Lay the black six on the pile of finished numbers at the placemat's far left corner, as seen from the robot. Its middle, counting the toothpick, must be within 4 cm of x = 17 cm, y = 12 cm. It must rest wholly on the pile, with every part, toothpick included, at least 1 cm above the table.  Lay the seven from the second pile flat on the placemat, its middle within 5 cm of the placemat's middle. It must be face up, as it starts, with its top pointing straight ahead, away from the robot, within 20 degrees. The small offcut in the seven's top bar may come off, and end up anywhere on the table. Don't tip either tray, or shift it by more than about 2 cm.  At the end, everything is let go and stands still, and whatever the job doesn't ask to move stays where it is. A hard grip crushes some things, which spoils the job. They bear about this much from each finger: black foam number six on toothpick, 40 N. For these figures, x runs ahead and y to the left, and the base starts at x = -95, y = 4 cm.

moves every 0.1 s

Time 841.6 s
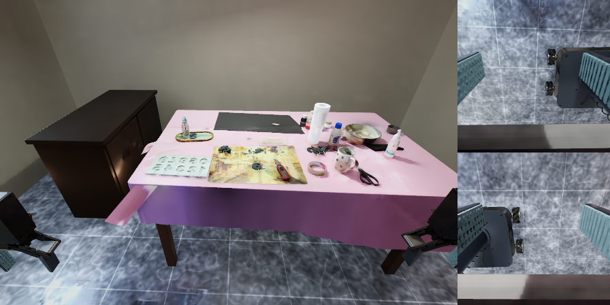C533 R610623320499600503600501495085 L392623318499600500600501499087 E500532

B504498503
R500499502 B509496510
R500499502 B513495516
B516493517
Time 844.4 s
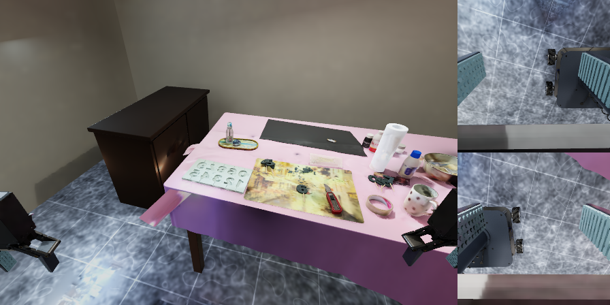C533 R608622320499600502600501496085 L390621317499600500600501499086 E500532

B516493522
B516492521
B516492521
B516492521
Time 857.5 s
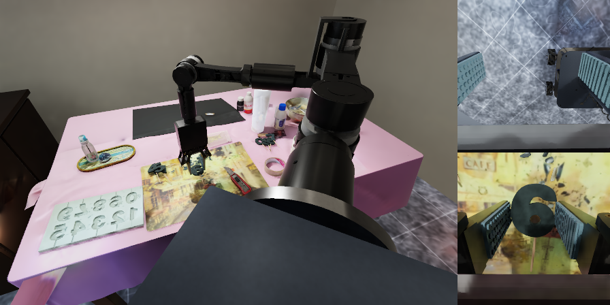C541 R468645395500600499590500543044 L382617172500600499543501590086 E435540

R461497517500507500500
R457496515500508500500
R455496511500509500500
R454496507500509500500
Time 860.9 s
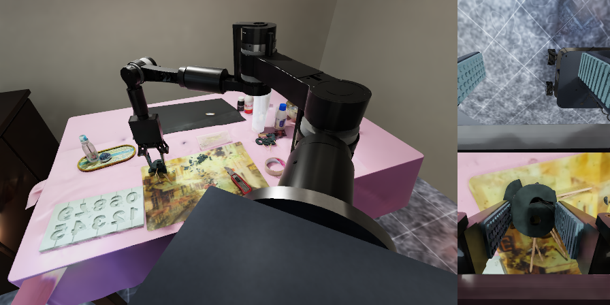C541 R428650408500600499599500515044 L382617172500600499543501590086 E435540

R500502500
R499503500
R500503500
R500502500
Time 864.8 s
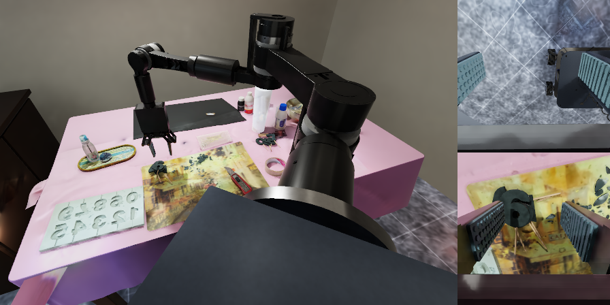C541 R435641412499600500599501515055 L382617172500600499543501590086 E435540

R513501505
R513500506
R508500504
R508500503
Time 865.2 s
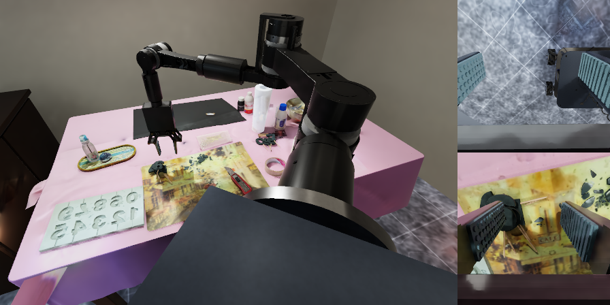C541 R440641414499600500599501514055 L382617172500600499543501590086 E435540

R512500504
R513500506500501501500
R513500505
R514500505
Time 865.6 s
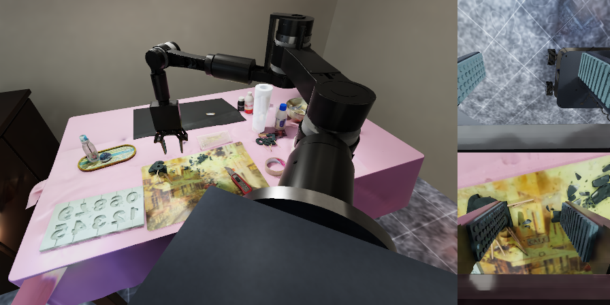C541 R446641416498600500599502513055 L382617172500600499543501590086 E435540

R513500505
R513500505500500501500
R513501505
R508501504
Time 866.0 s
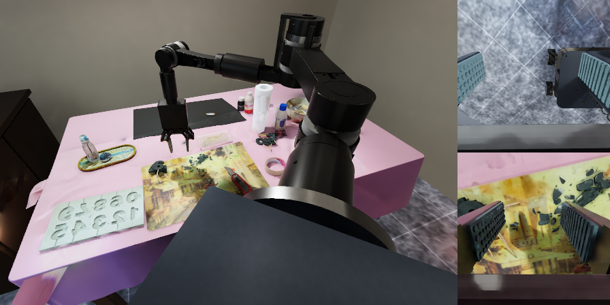C541 R451641418497600500599503513055 L382617172500600499543501590086 E435540

R508500504
R512500505
R514500505500501501500
R513500505
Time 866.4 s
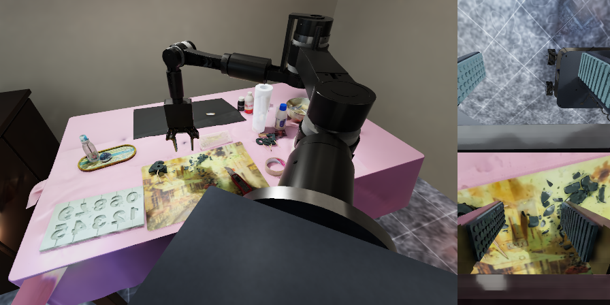C541 R456641420496600500599503513055 L382617172500600499543501590086 E435540

R513500505
R513500505
R513500505500500501500
R513500505
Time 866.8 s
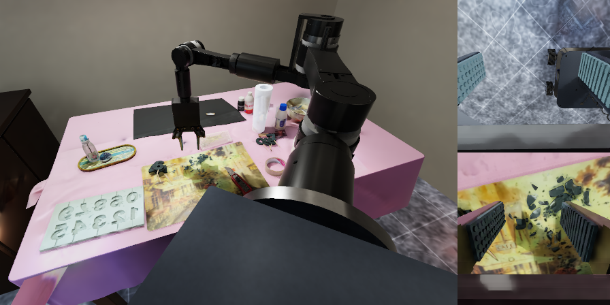C541 R461641422496600500599504513055 L382617172500600499543501590086 E435540

R509500504
R508500503
R511500504500501501500
R513501505
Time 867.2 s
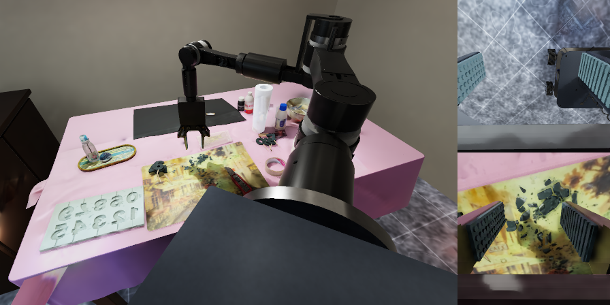C541 R465641423495600500599505512055 L382617172500600499543501590086 E435540

R514501506
R513500505
R513500505500500501500
R513500505
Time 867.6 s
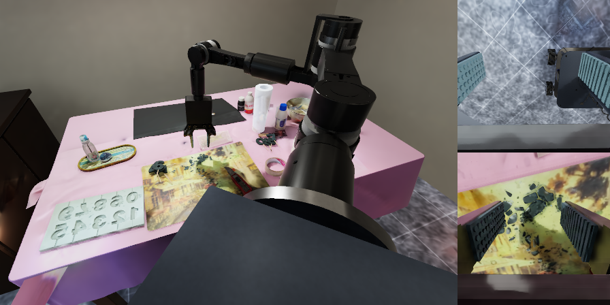C541 R471641425494600500599506512055 L382617172500600499543501590086 E435540

R513500505
R508500503
R509500503500501501500
R512500504
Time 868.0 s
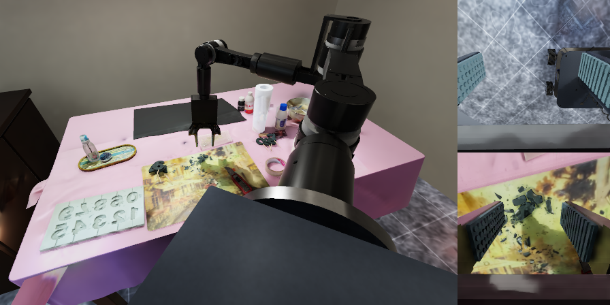C541 R475641427493600500599507512055 L382617172500600499543501590086 E435540

R513500505
R513500505
R514500505500500501500
R513501505
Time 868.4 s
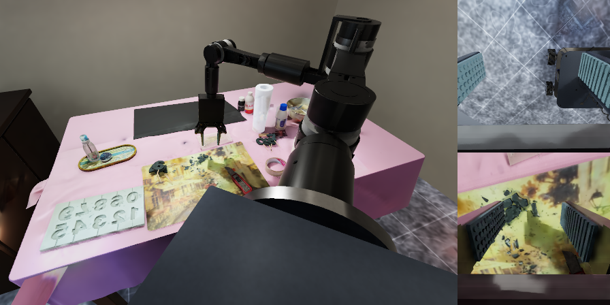C541 R481641429492600500599508512055 L382617172500600499543501590086 E435540

R513501505
R513500505500501501500
R508500503
R508500503
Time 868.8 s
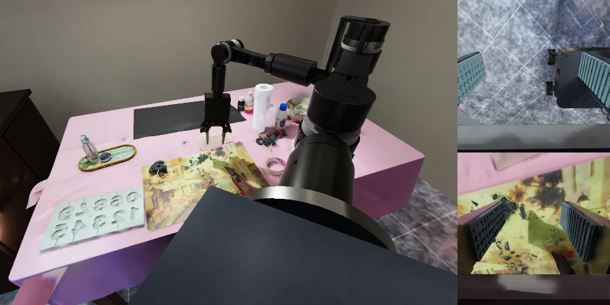C541 R486641431491600500599509511055 L382617172500600499543501590086 E435540

R512500504
R514500505
R513500505501501501500
R513500505
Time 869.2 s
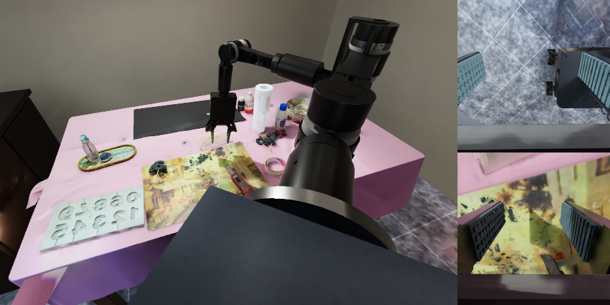C541 R491641433490600501599510511055 L382617172500600499543501590086 E435540

R513500505
R513500505
R513500505
R508500503
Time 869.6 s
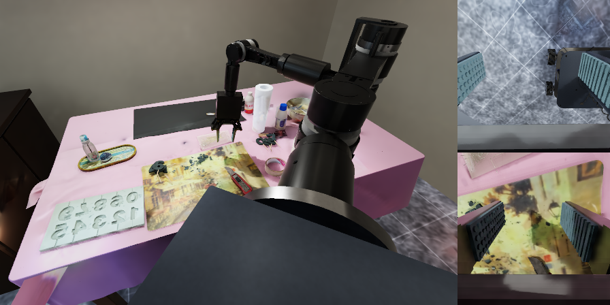C541 R496641435490599501599510511055 L382617172500600499543501590086 E435540

R508501503500500501500
R512501504
R514500505
R513500505500501501500
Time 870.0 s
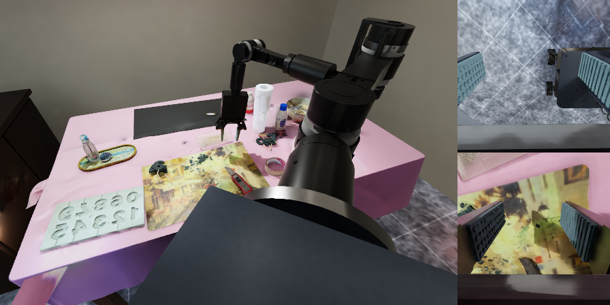C541 R501641436489599501599511511055 L382617172500600499543501590086 E435540

R513500505
R513500505
R513500505
R513500505500501501500
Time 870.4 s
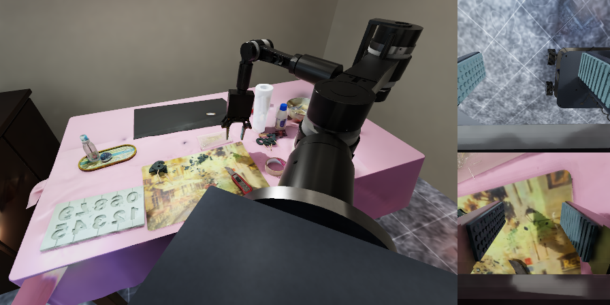C541 R505641438488599502599512511055 L382617172500600499543501590086 E435540

R508500503
R509500503
R512501504
R513501505
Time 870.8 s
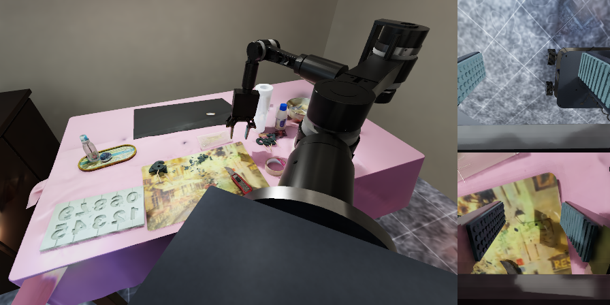C541 R511641440487599501599512510055 L382617172500600499543501590086 E435540

R513500505500500501500
R513500505
R513500505
R513500505
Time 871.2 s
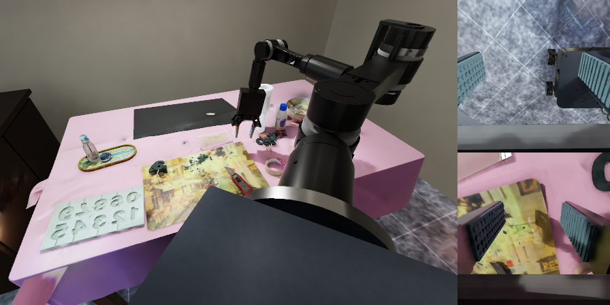C541 R515641442487599501599513510055 L382617172500600499543501590086 E435540

R513500505500501501500
R508500502
R509500502
R512500505
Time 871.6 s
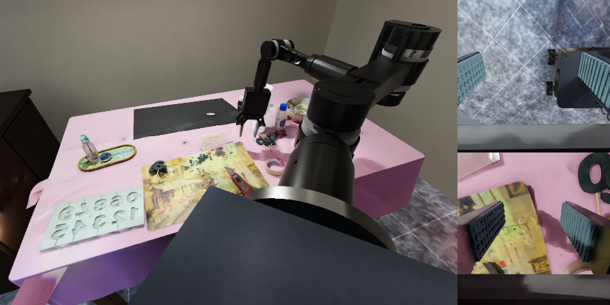C541 R520641443486599502599514510055 L382617172500600499543501590086 E435540

R513501505
R513501504500501501500
R513500505
R513500505
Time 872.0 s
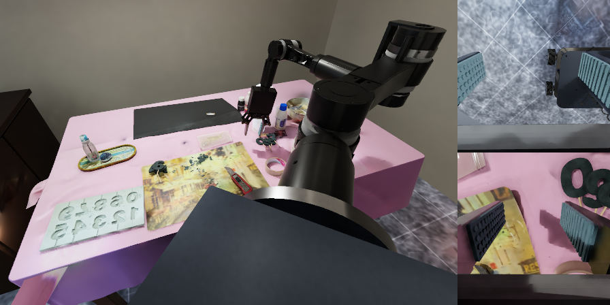C541 R526642445485599502598515509055 L382617172500600499543501590086 E435540

R513500505
R513500505500500501500
R508500503
R509500503
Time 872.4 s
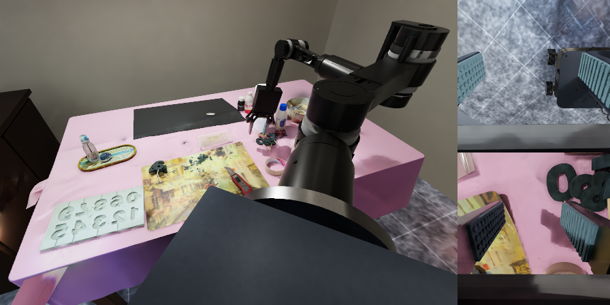C541 R531642447484599502598516509055 L382617172500600499543501590086 E435540

R512500504
R513500504500501501500
R513501505
R513501505
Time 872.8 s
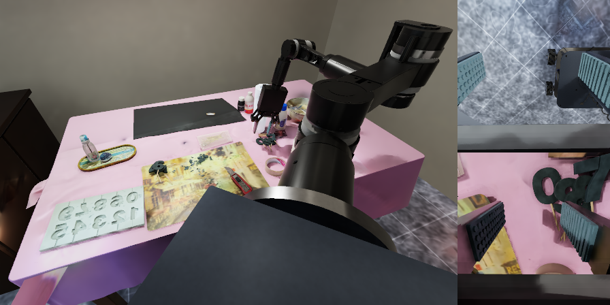C541 R536642449483599502598517509055 L382617172500600499543501590086 E435540

R513500504
R513500505
R512500505500500501500
R508500503
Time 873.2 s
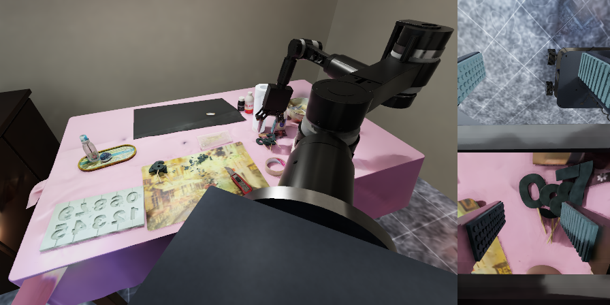C541 R541642451482598502598517509055 L382617172500600499543501590086 E435540

R508500502
R509500503
R509500504500501501500
R508500503
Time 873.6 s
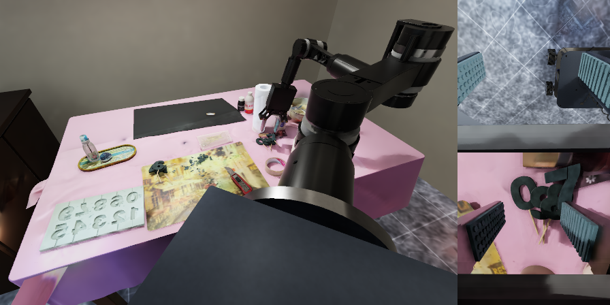C541 R545642452481598502598518508055 L382617172500600499543501590086 E435540

R508501502
R507500502
R506500503
R505500502
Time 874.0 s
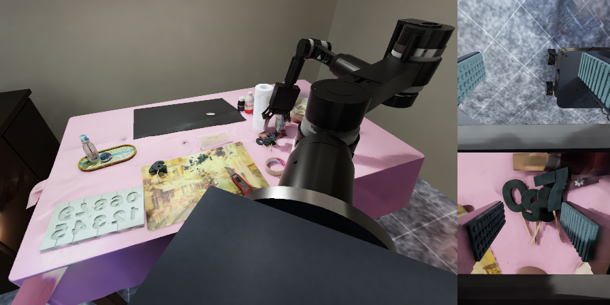C541 R548642454481598502598518508055 L382617172500600499543501590086 E435540

R505500502
R504500502
R504500501
R504500501
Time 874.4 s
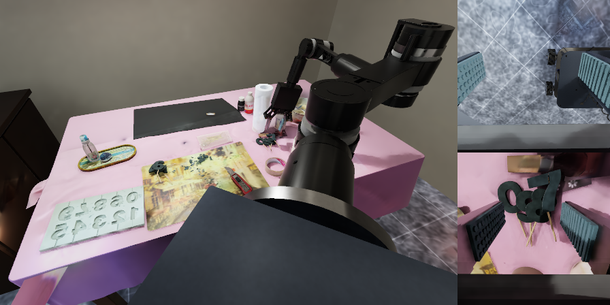C541 R550642454481598502598518508055 L382617172500600499543501590086 E435540

R503500501
R503500501
R503500501
R502501501500500501500
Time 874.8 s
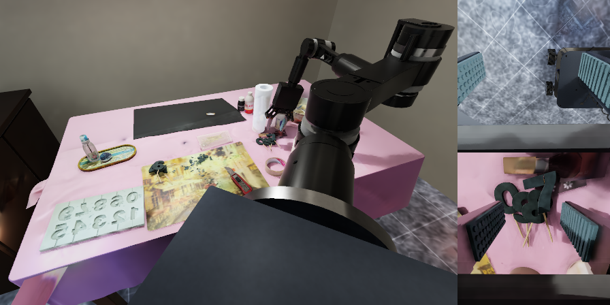C541 R551642455481598502598519508055 L382617172500600499543501590086 E435540

R502500501
R503500501
R502500501
R502500500
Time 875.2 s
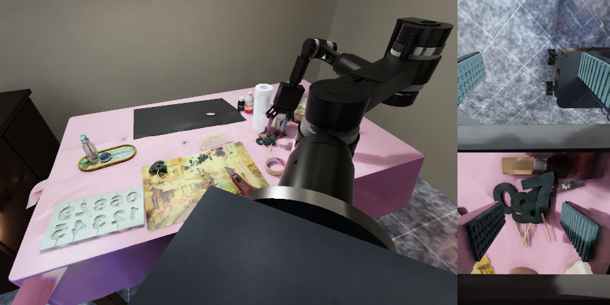C541 R552642455480598502598519508055 L382617172500600499543501590086 E435540

R502500500
R503500501
R502500501
R502500501
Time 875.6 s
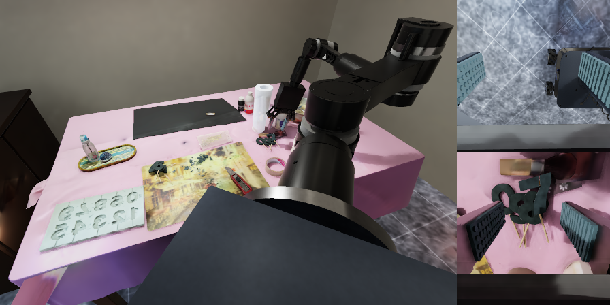C541 R553642455480598502598519508055 L382617172500600499543501590086 E435540

R502500501
hold
hold
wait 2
R501505499500501500495
